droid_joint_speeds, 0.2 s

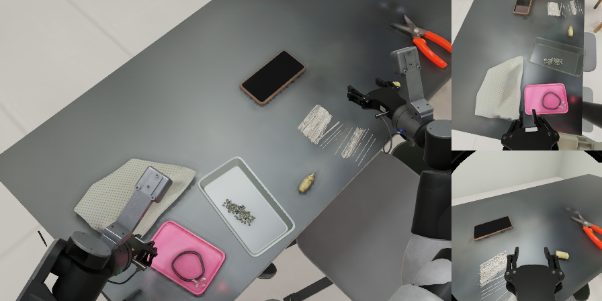R joints -11 11 59 -120 -3 59 38, 338 -581 79, 78 -35 -51, -43 -90 -4, 62. L joints -86 38 85 -109 -67 67 -17, 408 5 93, 18 -37 -91, -96 -25 -9, 22. Camera 127 62 965, 32 -31 -90, -70 -72 0

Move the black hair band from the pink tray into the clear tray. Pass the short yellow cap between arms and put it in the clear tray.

[0.09, 0.04, 0.10, 0.16, -0.08, 0.06, -0.15, 0.12, -0.43, -0.50, 0.56, 0.25, 0.33, -0.02, -0.62, 0.69]
